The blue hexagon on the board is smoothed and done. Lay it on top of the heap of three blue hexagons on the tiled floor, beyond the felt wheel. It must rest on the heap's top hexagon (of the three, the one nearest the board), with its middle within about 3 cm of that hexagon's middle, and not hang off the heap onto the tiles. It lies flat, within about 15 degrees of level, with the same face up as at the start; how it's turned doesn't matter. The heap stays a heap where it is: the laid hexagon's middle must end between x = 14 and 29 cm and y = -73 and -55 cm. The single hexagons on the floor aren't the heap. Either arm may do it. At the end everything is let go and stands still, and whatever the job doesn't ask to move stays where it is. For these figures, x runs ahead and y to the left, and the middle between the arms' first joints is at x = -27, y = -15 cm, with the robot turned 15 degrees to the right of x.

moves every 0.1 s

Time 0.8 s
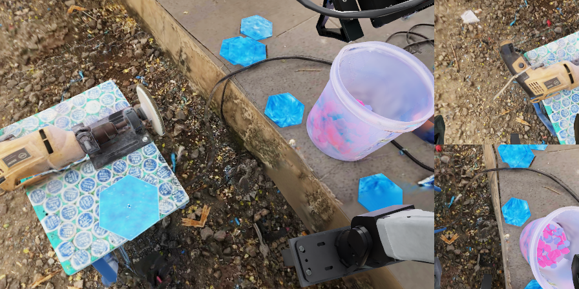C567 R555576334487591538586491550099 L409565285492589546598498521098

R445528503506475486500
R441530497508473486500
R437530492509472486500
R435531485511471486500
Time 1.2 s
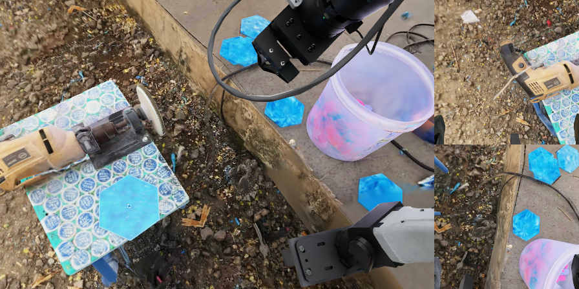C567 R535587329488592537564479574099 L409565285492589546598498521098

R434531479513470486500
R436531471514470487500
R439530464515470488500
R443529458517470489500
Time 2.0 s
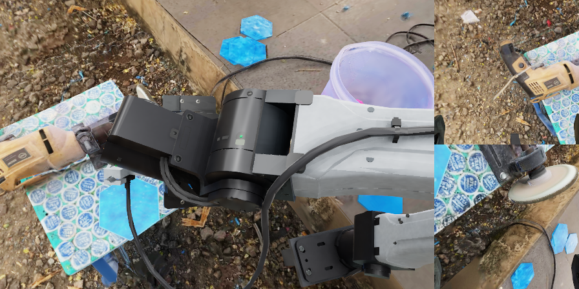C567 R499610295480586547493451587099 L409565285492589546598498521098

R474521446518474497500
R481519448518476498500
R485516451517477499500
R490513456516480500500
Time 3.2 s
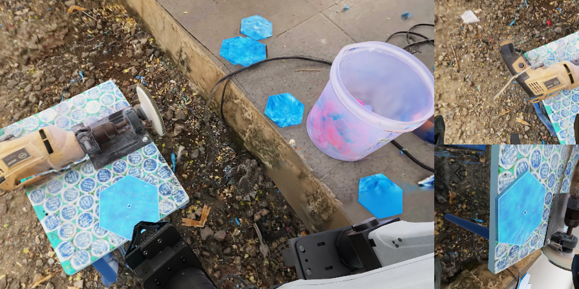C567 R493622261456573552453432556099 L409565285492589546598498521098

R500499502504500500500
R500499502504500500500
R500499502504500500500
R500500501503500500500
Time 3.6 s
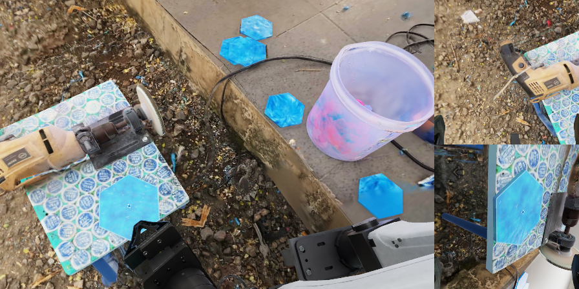C567 R493622261456572553453431555099 L409565285492589546598498521098

hold
hold
hold
hold
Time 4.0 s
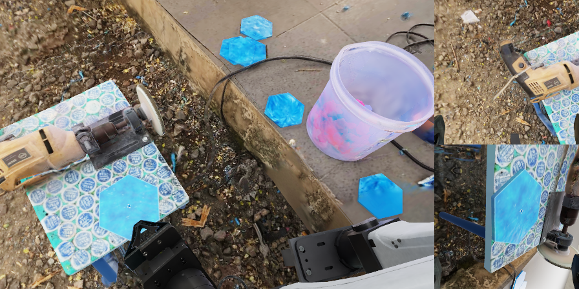C567 R493621261456571555453430554099 L409565285492589546598498521098

R497510504
R494520508
R491529514500501500500
R488530517
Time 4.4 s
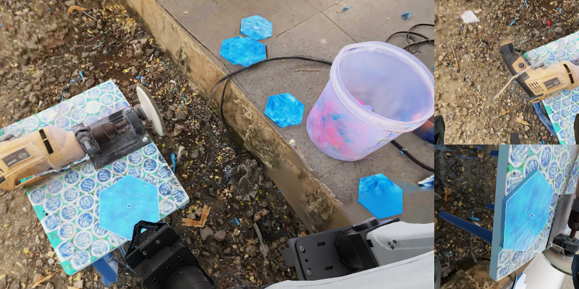C567 R492628263457571556451430552099 L409565285492589546598498521098

R483526520499502503500
R480523520498501504500
R478522520498500504500
R477522520497499503500
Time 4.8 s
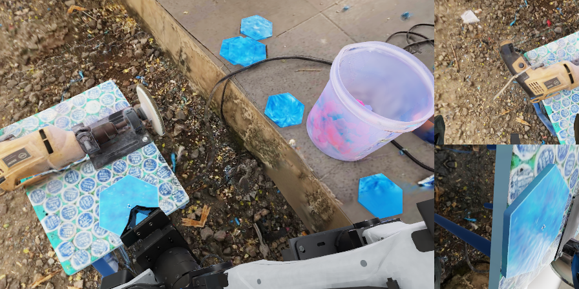C567 R489636270458570558453429552099 L409565285492589546598498521098

R479523518497499503500
R480524515496498503500
R485527509496498503500
R489530504496498503500
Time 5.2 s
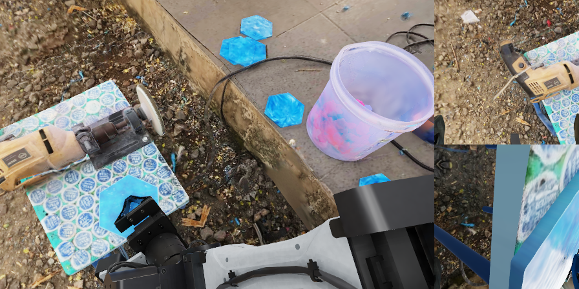C567 R485644276458569559454428551099 L409565285492589546598498521098

R493524498496498503500
R498522495495498501500
R505524490498498501500
R511526485501497502500
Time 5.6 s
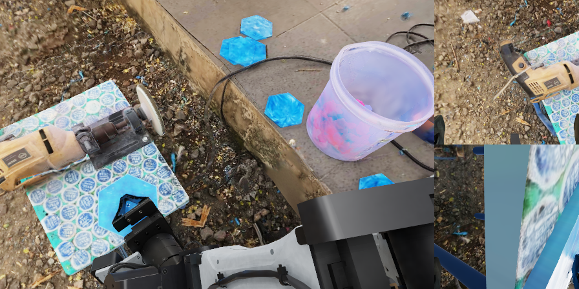C567 R482646277453562563461422549099 L409565285492589546598498521098

R515526483504497503500
R518525479505497503500
R519525478506497503500
R519525480506497503500
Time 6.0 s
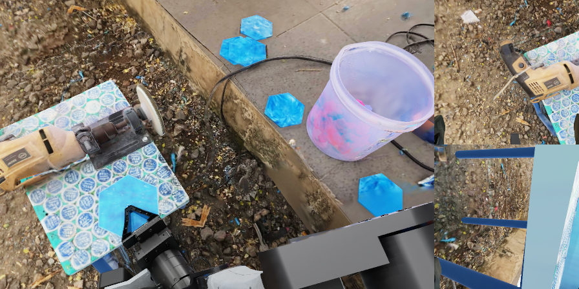C567 R483647272447548570471412538099 L409565285492589546598498521098

R517507485502497500500
R515489490498497496500
R511480494497497495500
R507471496499498498500
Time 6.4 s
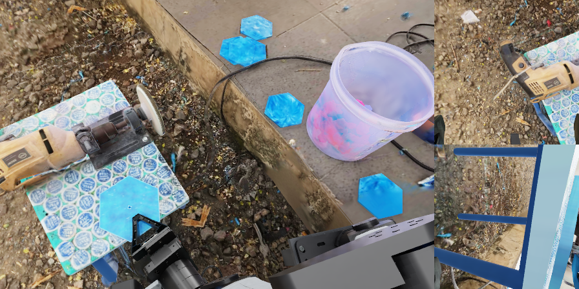C567 R487644269445546570469411534099 L409565285492589546598498521098

R504473494504499505477
R506479493511499509477
R506486495516500512460
R501487497518501517466
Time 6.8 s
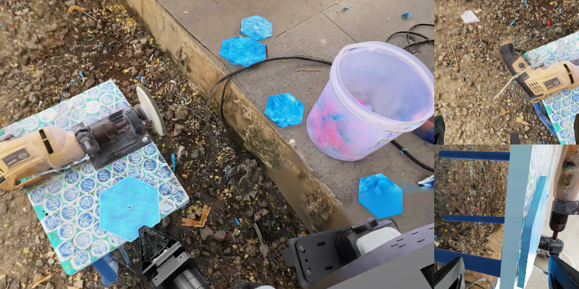C567 R489640267440535572473406523055 L409565285492589546598498521098

R498490500512502515479
R496486501506503512495
R493482500501502511500
R494486499499502508500
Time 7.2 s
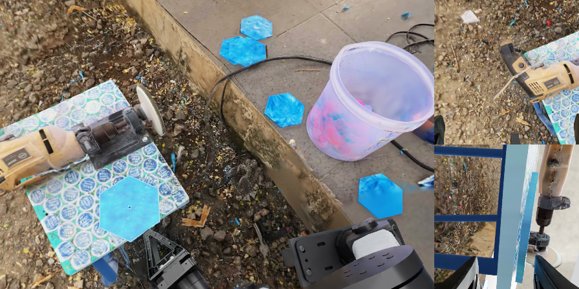C567 R489639267439524576480403514043 L409565285492589546598498521098

R495490499499501506500
R497493499499501504500
R497495499499500504500
R497496499
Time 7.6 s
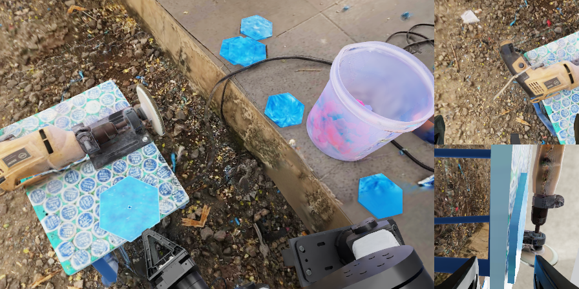C567 R488637267439521576484402515043 L409565285492589546598498521098

R498497499
hold
hold
hold
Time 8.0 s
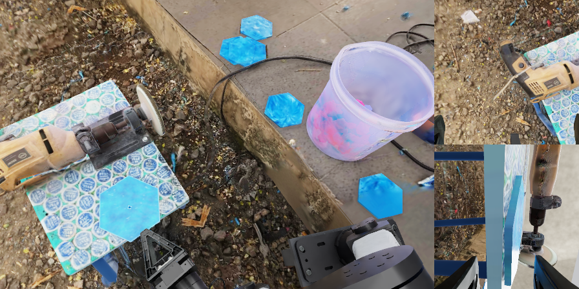C567 R488637267438521576485402515043 L409565285492589546598498521098

R496503506497500497527
R492506513495500495527
R487507519494499495518
R482506523494499496500
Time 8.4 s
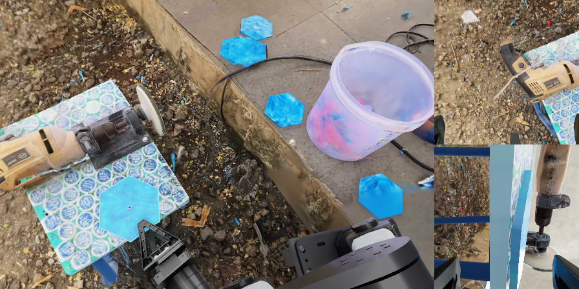C567 R487639271440525576482403517071 L409565285492589546598498521098

R479505522495498498500
R476505519496497500500
R477511516497496500500
R479519514498496499500
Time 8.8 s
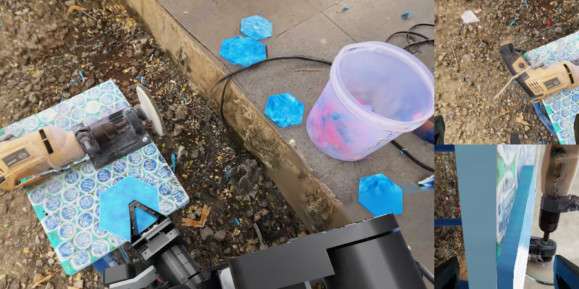C567 R483640278442527577481404519071 L409565285492589546598498521098

R485527508498496499500
R488530503498496500500
R492526498497497501500
R495522496497497500500
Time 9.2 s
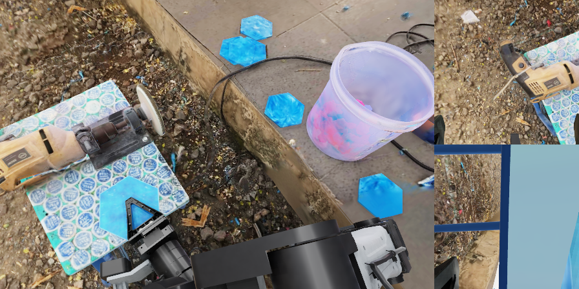C567 R480645280441524577485403519072 L409565285492589546598498521098

R501524492498496496500
R506525487498495494500
R510525485498496493500
R513525481498495492500
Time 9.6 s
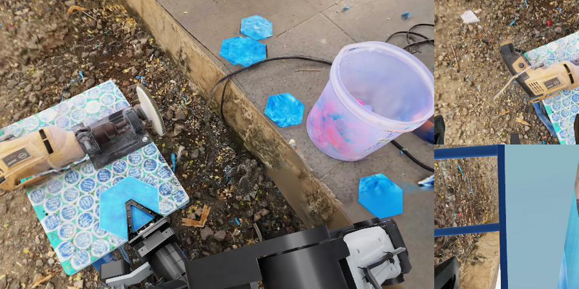C567 R480645278440522577489403520072 L409565285492589546598498521098

R515525480498495491500
R518525482499496490500
R517509488499497489500
R515491493500497489500
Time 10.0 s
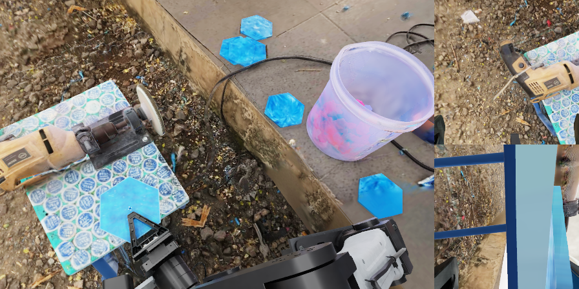C567 R482644273439523576489403520073 L409565285492589546598498521098

R512481496501497490500
R506475498502498495500
R506484494502498498487
R510494492502499496487
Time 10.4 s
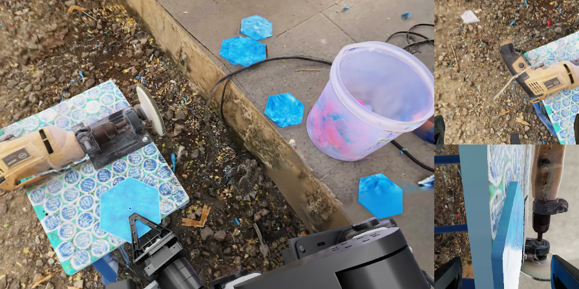C567 R484637271438523575486403519064 L409565285492589546598498521098

R511499491503499496493
R509498492502500497500
R509497495
R509498496501502500482
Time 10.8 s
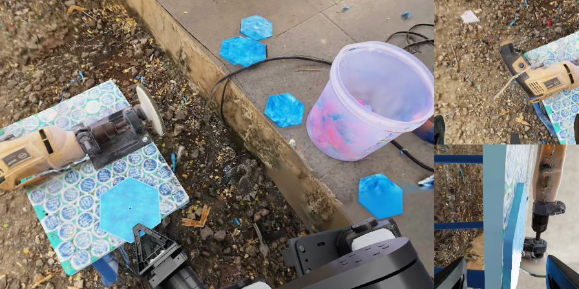C567 R485637268438523575483403516057 L409565285492589546598498521098

R508499496501502501482
R508500496501501501490
R507501498
R506502501
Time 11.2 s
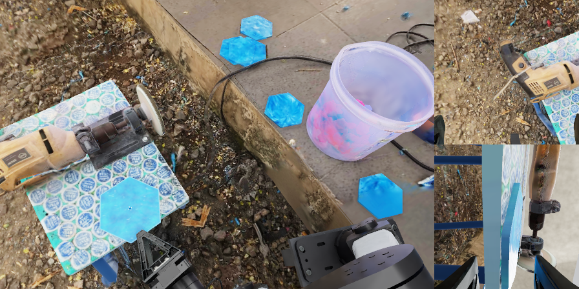C567 R486636266437521575485402515043 L409565285492589546598498521098

R505502502
R505503502
R505503502
R504503502
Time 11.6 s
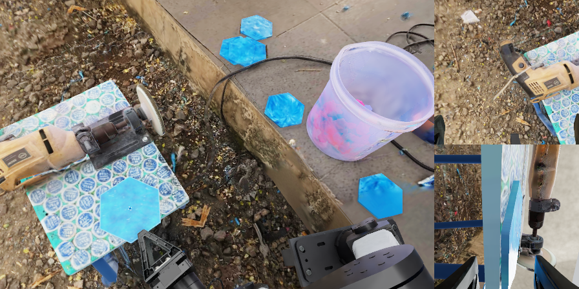C567 R487636266438521575485402515043 L409565285492589546598498521098

R504502502
R502502501
R502502501
hold
